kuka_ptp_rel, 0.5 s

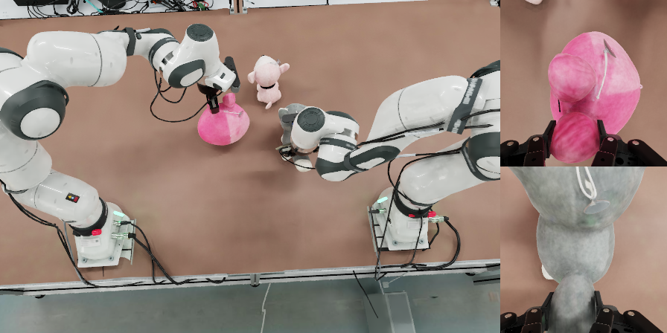R joints 21 -9 46 -159 -8 154 70, 185 -185 103, 18 -6 -98, 7 -99 7, 47. L joints -23 9 -27 -125 7 132 24, 358 115 175, -1 1 -100, -98 -21 1, 50. Camera -313 6 1219, 38 -1 -92, -5 -100 -1

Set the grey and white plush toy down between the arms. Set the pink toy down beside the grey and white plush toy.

R: PTP_REL {A1 -0.09, A2 0.19, A3 0.12, A4 0.34, A5 0.32, A6 -0.65, A7 -0.29}
R: GRIP(7.0)
L: PTP_REL {A1 -0.58, A2 -0.14, A3 0.61, A4 -0.16, A5 -0.19, A6 0.12, A7 0.08}
L: GRIP(10.2)
